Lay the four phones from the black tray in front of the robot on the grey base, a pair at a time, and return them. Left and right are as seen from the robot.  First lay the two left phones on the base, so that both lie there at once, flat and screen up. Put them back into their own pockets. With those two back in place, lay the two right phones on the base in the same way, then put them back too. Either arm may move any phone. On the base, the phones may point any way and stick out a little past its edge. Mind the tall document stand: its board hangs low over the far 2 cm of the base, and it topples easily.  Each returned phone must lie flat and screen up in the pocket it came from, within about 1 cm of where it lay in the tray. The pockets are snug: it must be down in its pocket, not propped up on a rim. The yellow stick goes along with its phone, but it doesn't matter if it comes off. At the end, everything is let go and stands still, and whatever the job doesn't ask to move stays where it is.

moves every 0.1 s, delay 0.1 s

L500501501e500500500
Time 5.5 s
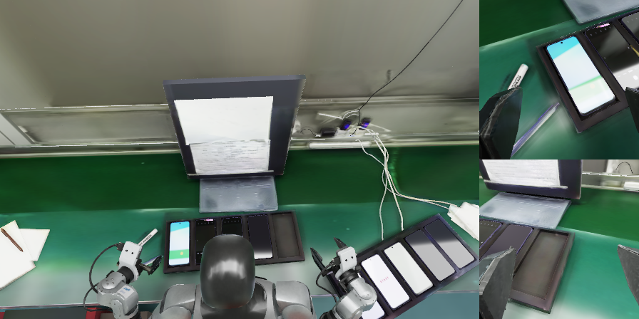C556 R563728323461527588592506539080e551735258 L427730322531559574592501461080e429728258

L500502502e500500500
L500504504500500502500e500500500
L502506507500501503500e500500500
L503508510500502504500e500500501
L504510512501502504500e500500501
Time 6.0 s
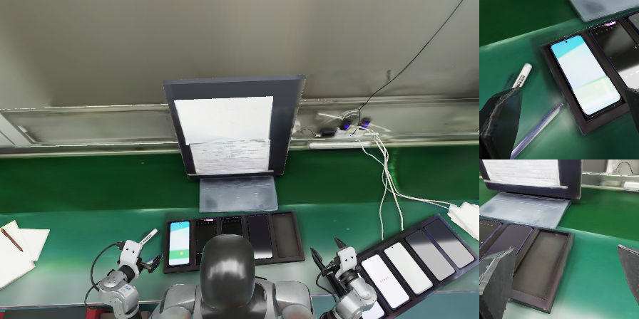C556 R563728323461527588592506539080e551735258 L427732324528560575593503463080e429729258

L504511514501502504500e500500500
L506512516502502504500e500500500
L507513517502501504500e499499500
L509513518503501504500e500499500
L511513518504500504500e500499500
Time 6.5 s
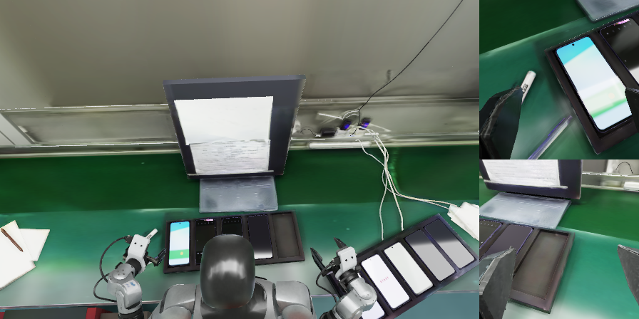C556 R563728323461527588592506539080e551735258 L428738330524560576592510463080e429729259

L513512518505500503500e500500500
L515512518505499502500e500500500
L516512517505498500500e499500501
L516512516505497499500e499499501
L516511514505496498500e499499500
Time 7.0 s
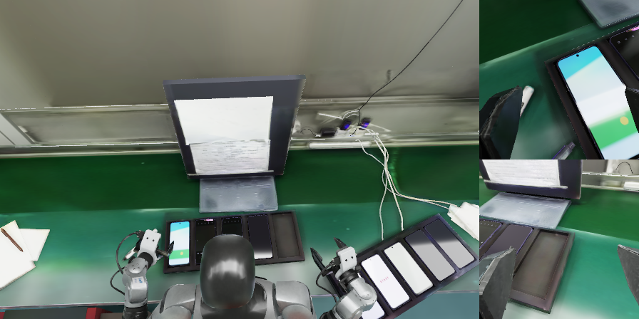C556 R563728323461527588592506539080e551735258 L432744338519557580593516467080e429729259

L517510512505495497500e500500500
L516511510504493496500e500500500
L515511508503492495500e500500501
L514511505502491495500e500500500
L513511502501490495500e500500500
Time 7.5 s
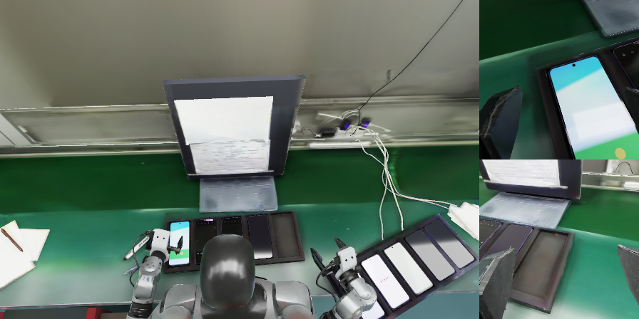C556 R563728323461527588592506539080e551735258 L437750343511552585597514479080e429729259

L511512499500490495500e500500499
L510512497499490494500e500500499
L508512496498490495500e500500500
L508511495497491495500e500500500
L507510494497492496500e500500500
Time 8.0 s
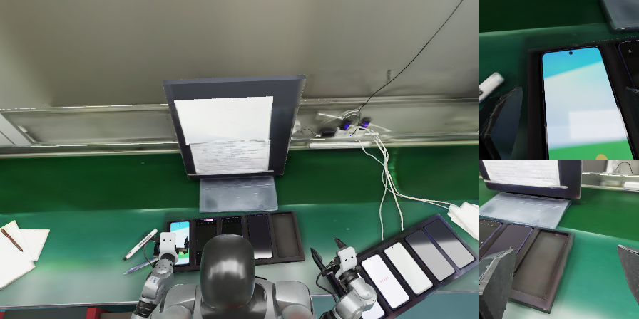C556 R563728323461527588592506539080e551735258 L440756342499554584600508496080e430729258

L506508494498493496500e500500499
L505506494498494497500e500499499
L504504495498495498500e500499500
L504502497499498498500e500499500
L504500499e500499499
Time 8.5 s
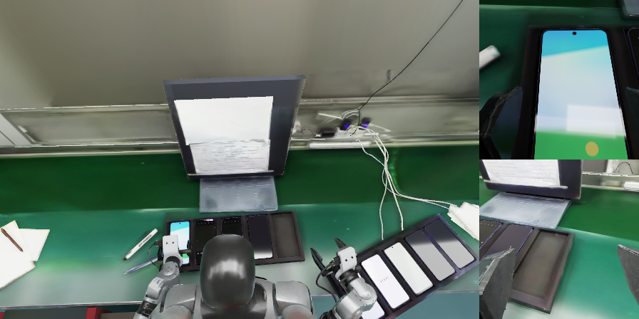C556 R563728323461527588592506539080e551735258 L441760339492558581600505507080e430729258

L503498500
L503498500
L504497500
L503497501
L503497500
L503498500
L502498501
